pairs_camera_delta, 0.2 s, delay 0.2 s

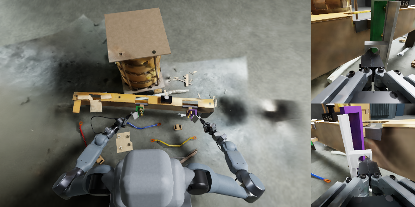R 356 124 1309, -59 -67 45, 80 -55 24, 0. L -201 92 1315, 67 -61 43, 73 64 -24, 0. Camera 1546, 1 -36 -93

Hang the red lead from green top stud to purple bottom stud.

R: position x=+21 y=+11 z=-13 rotation rx=+0.4 ry=+0.2 rz=+0.1 | L: position x=-21 y=+11 z=-11 rotation rx=+0.2 ry=-0.1 rz=+0.0
